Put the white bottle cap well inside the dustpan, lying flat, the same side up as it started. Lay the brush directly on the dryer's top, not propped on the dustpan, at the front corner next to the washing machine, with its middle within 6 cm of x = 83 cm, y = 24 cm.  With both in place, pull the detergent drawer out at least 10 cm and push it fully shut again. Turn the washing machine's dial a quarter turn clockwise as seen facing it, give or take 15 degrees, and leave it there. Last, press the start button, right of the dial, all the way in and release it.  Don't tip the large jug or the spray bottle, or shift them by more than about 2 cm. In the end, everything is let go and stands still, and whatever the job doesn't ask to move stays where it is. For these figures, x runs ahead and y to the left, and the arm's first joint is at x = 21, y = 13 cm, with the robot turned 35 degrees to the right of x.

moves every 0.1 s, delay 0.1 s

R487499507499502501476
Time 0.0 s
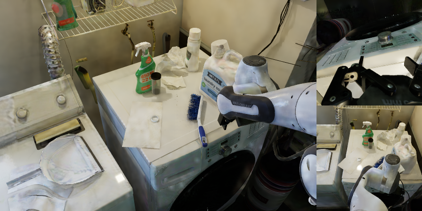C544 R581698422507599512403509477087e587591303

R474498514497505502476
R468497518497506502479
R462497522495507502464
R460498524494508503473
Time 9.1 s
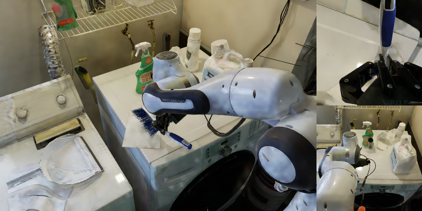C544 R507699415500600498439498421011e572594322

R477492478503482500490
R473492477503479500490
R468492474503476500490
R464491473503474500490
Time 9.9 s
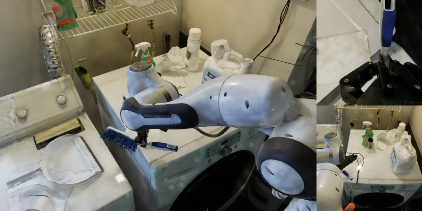C544 R486698398500600498484498401011e568594320

R462497482503473500490
R460498482503473500490
R469498489503480500490
R468498489504481500490
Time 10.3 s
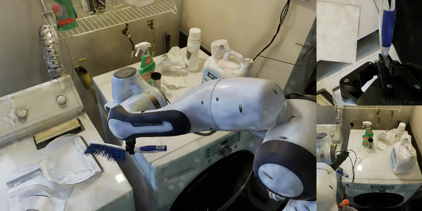C544 R475698391499600497510497401011e566595321

R466499489504480500490
R470498491504483500490
R465500488504480500490
R462501487504478500490
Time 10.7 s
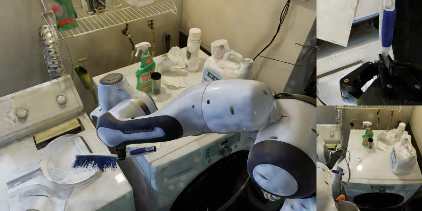C544 R467700386499600497528498404011e562597323

R470500492503482500490
R468503491503481500490
R466505491503478500490
R465511490503476500490
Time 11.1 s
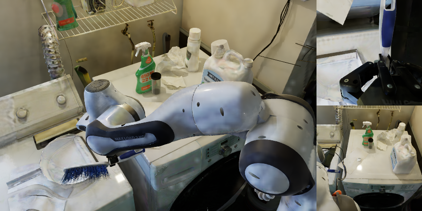C544 R459702381499600497547498412011e558599326

R465517488503476500490
R471527492503483500490
R476535497504490501490
R480534501504495502490
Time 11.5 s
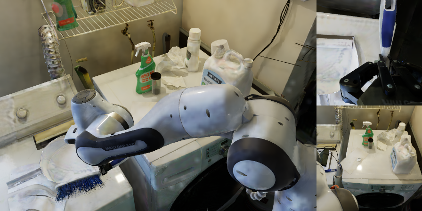C544 R452709376502600496563496422011e553602329

R484536504504498502490
R487535505504499503490
R489532505505500503490
R491528504505500503490
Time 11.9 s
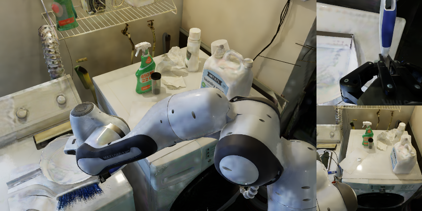C544 R449721376502600496565496424011e549606334

R494518503505501502490
R495514503505501502490
R495510504505501502490
R495509504506501503490
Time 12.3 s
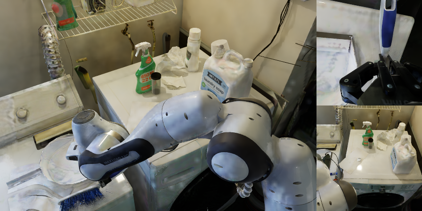C544 R449728376502600495565495424011e547609336

R495509503506501503490
R495509503506501502490
R495508502505501502490
R495507502505501502490
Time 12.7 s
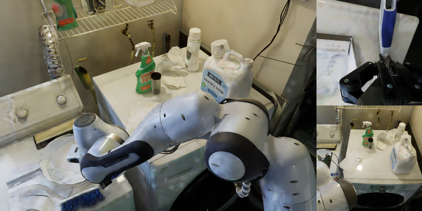C544 R449731376502600495565495425011e546610337

R495507503505501502490
R495506503505501502490
R495504503505501502490
R495503502506501502490
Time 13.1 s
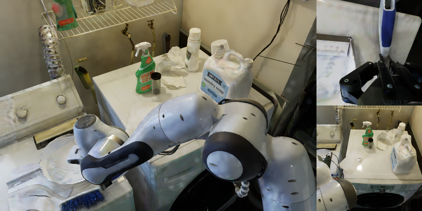C544 R449732376502600495565495424011e545610338

R495502502506501502490
R495502502505501502490
R496502502505501502490
R497501501504501502490
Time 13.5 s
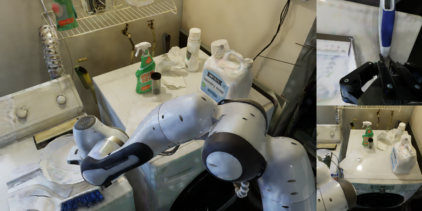C544 R448733377501600497565498424011e545610337

R499500501503501501490
hold
R502498500
R502498500
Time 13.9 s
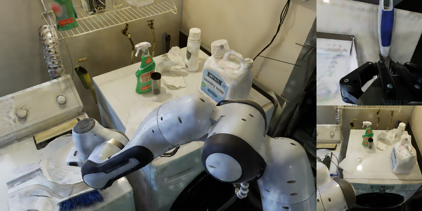C544 R447733377500600500565500424011e545610337

R502498500
R502499500
R502499500
R502499500
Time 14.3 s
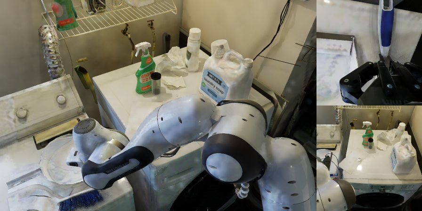C544 R447733377500600500564500424011e545610337

R502499500500500500528
R501499500500500500528
R501499500500500500528
R500498500500500500520
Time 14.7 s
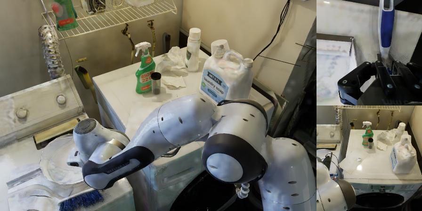C544 R448733377500600500564500423028e545610337

R499498500500500500511
hold
hold
hold
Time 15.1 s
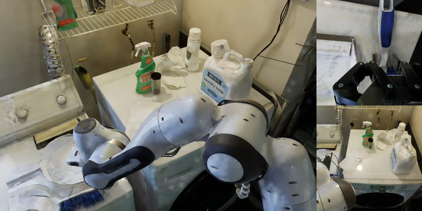C544 R448733377500600500564501423039e546609336

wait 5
R500478500
R501457501499502501500
R506437503499506502500
R510426503498510503500
R517427508497513503500
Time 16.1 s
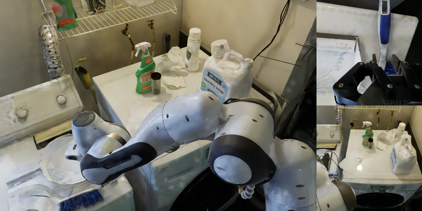C544 R448720379498600502561503421039e550605332

R521432512496514503500
R524449519496514503500
R525463524496514504500
R520478520496511503500
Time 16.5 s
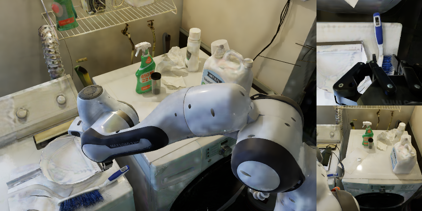C544 R454701385494600502550505413039e557600327

R522489524496510503500
R523494527496510502500
R523496527496510502500
R525496530496510503506
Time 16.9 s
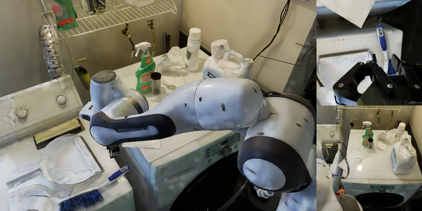C544 R461697394492600502540505408039e561598327

R525496532496510503506
R525496533496509504500
R525497535496509504500
R524496537497509504500
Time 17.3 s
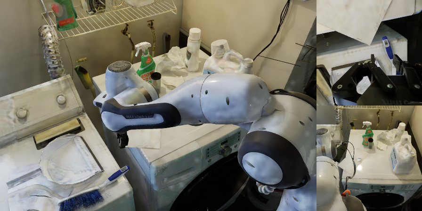C544 R469696405491600501529504404045e563598328

R522496537497508505500
R520496539497508505500
R519496540497508505500
R517497539497507505500
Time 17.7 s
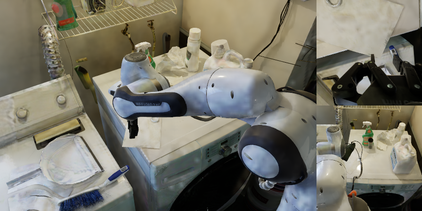C544 R478695416489599502518504402045e565598330

R517499540497508506506
R517502541497509506506
R513503536497507505505
R513505535497506505500
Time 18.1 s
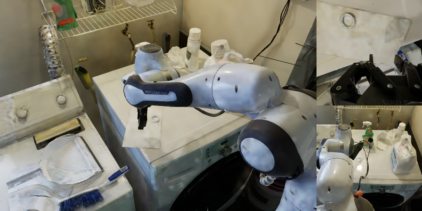C544 R487694427486599502508503400051e566599332

R513506535498505505500
R515507536498505505500
R516508537498505505500
R509507530498503505500
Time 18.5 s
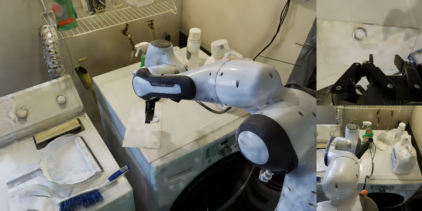C544 R494695435485599502500502400051e567600336

R507508527498503505500
R505508524499503505500
R505508522499503505500
R505508521499502504500
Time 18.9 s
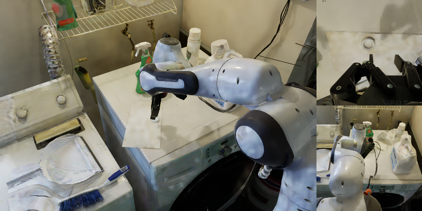C544 R498697440483599502495502400051e567601338

R503507519499501504500
R501506518499501504500
R500506517499500504500
R500506516500500504500
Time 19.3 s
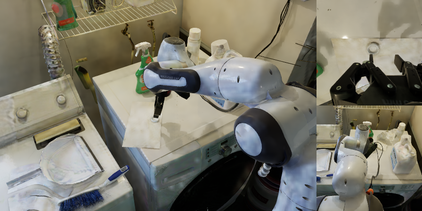C544 R501697443483598502492501400051e568601340

R500506516500500504500
R500506515500500504500
R498505513499500504500
R496505511499499504500
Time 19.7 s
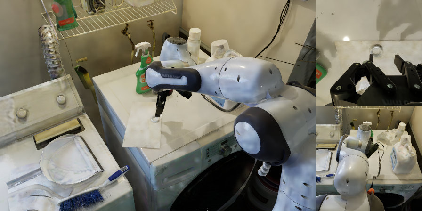C544 R503698445482598503491501400051e568602340

R495504510499499504500
R494504509500499503500
R494504509500498503500
R494504509500498503500
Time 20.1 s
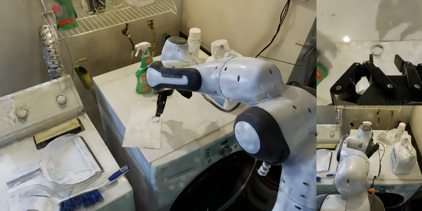C544 R503698446481598503490501400051e568602341

R495504508499499503500
R497503506
R498501504
hold
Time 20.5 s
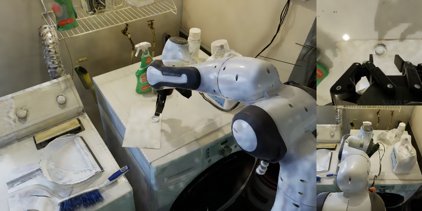C544 R502699448479598502491500400051e568603343

R499499499
R499498497
R500499497
R501499497
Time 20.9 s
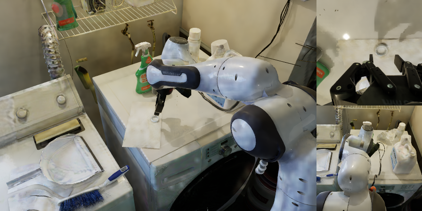C544 R501699448479598502491500400051e568604343

R502499497
R502499498
R502499498
R501499497
R501499497
R501499497
R501499497
R502500498
R502500498
R502500498
R501500498
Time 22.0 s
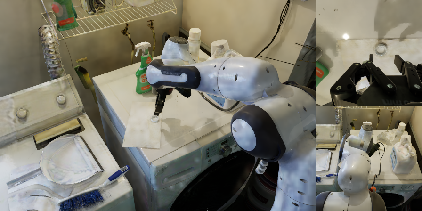C544 R501699448479598502492500400051e568603343

hold
hold
hold
hold
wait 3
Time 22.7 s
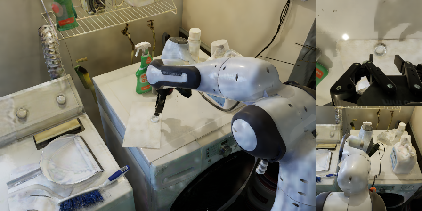C544 R502699447479598501492500400051e568603343

hold
R497510501
R495517501
R494521502
R492523504
R492522506
R492520507
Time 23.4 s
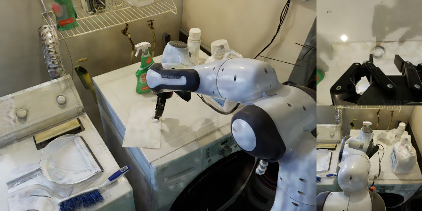C544 R501704446479598500492499400051e567604344

R492517508
R492515508
R492514508
R492515508
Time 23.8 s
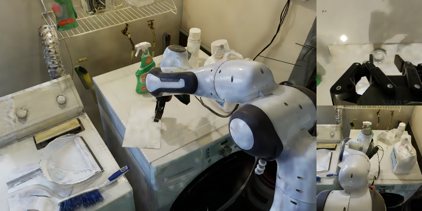C544 R501708446479598500491498400051e567605345

R492514508
R493511508
R494509507
R494506507
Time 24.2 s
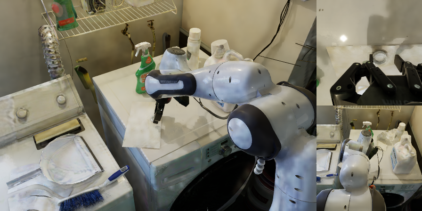C544 R500710446479598500491498400051e566605346

R494505507
R494505507
R495505507
R495505506
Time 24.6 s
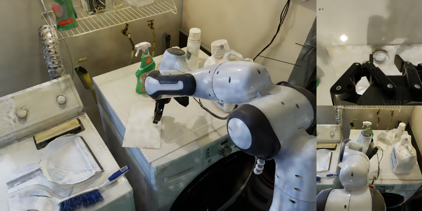C544 R499710447479598501491499400051e566606346

R497504505
R498502504
R500500504
R500498503
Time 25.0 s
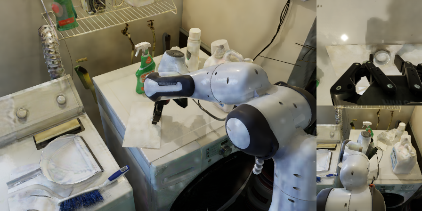C544 R499712447479598502491500400051e566606347

R500498503
R501499502
hold
hold
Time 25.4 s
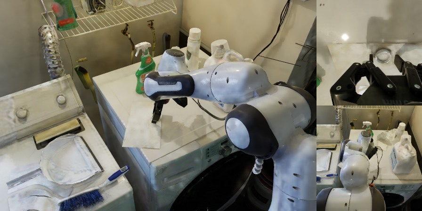C544 R498711448478598502491500400051e566606347

hold
hold
hold
hold
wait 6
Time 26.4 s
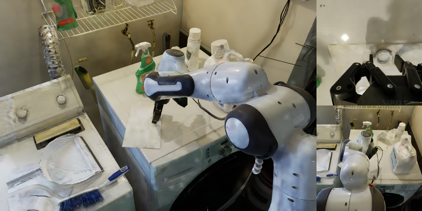C544 R499711448479598502491500400051e566606347

hold
R500499500500500500460
R500499500500500500460
R500499500500500500460
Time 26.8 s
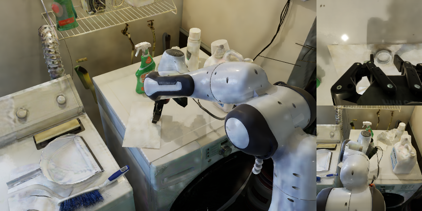C544 R499711448479598502491500400039e566606347

R500500500500500500460
R500500499500500500467
R500500499500500500467
R500500499500500500467
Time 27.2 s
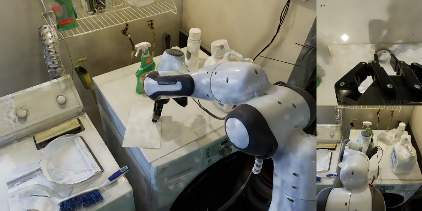C544 R499711448479598502491500400032e565606347

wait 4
R495484497
R490467494
R477466488
R467471483
R465483481
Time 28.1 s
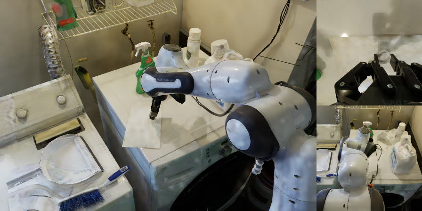C544 R494704446479598502491500400032e565605345

R462493479
R462499480
R460500480
R470500488
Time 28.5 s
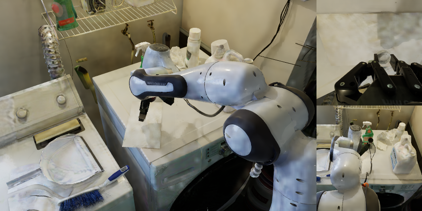C544 R482702438480598501492500400032e562605343

R467501489
R464502489
R458502487
R466502491
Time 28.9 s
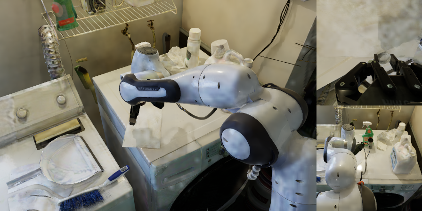C544 R473702433480598501492500400032e559606342

R464503490
R462503490
R456503488
R465502491
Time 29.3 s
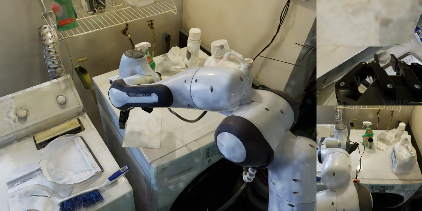C544 R463702428480598501492500400032e556607343

R463504490
R462505490
R456506487
R452509485
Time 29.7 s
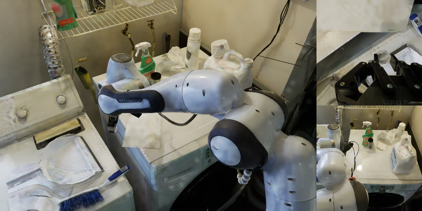C544 R453702423480598502492500400032e552610343

R450511484
R451513484
R451515485
R452517486
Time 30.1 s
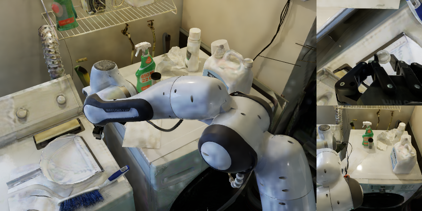C544 R440705416480598502492500400032e546614344

R452518486
R452520487
R452521487
R452522487
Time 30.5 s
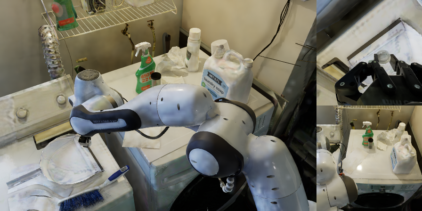C544 R427711410480598502492500400032e539620345

R464517492
R465518492
R464519492
R463520490
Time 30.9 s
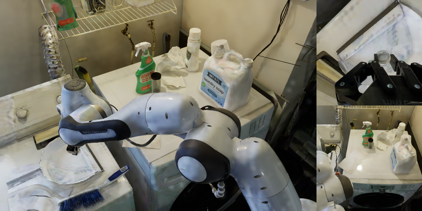C544 R417716406480598502492500400032e532627345

R468526492
R475529495
R482529500
R486525503
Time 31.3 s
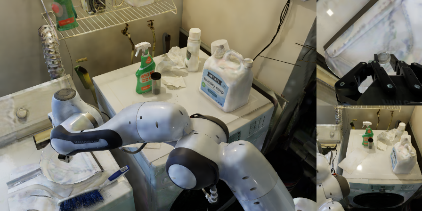C544 R410723402480598501492500400032e527634345

R488520504
R489513504
R490510505
R491509505
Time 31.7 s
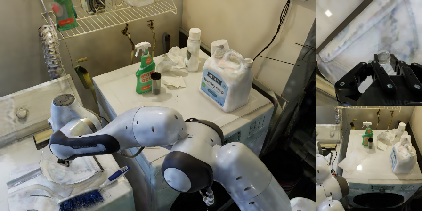C544 R409728402481598501492499400032e526638346

R492511505
R493512504
R493513504
R493512504
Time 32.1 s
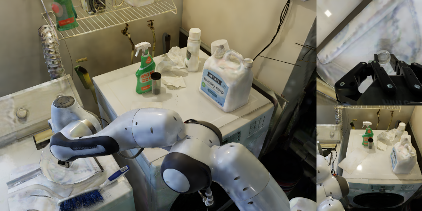C544 R409730402481598500492499400032e525639346

R493509504
R493506504
R493504504
R493503504
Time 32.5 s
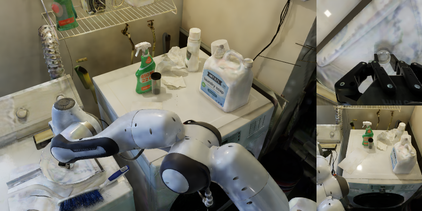C544 R409732402481598500492499400032e525640347

R493503504
R495503503
R496502502
R498501501
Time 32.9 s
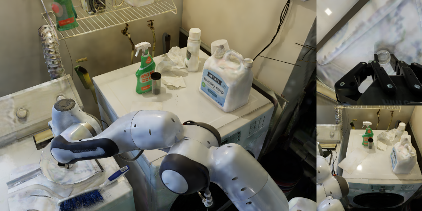C544 R407733403479598502492500400032e524641347

hold
hold
hold
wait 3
R501500500500500500515
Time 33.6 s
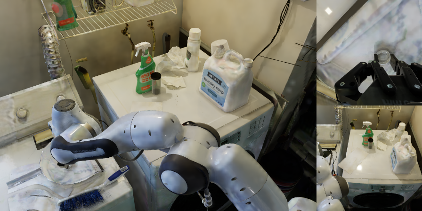C544 R407733403479598502491500400032e524641347

R501500500500500500515
R501500500500500500515
R501500500500500500510
hold
